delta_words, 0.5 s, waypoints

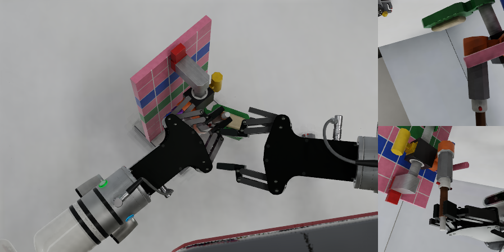R 50 504 162, -95 24 18, -10 30 -95, 32. L 40 556 222, 77 1 64, -60 -34 72, 10. Camera 831, 0 93 36, 100 0 0

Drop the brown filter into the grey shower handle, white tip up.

R tipaway 0 open 1 L left 1 down 4 away 1 close 10
